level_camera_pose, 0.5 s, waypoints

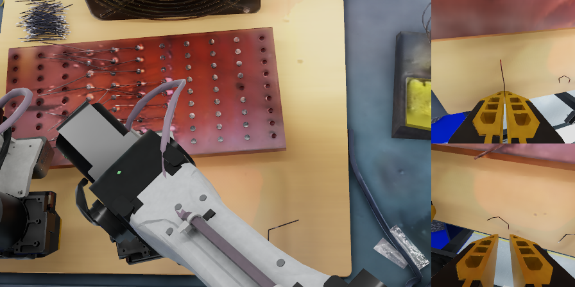R -123 811 141, -10 100 -2, 97 10 21, 15. L -263 834 146, 21 98 0, 98 -21 -2, 0. Camera 864, -8 95 29, 100 8 0
R469703285490600498597510521015 L434709287521598500598479498000

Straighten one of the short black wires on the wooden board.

R471708285501600499596499526015 L434709286520598499598480499000
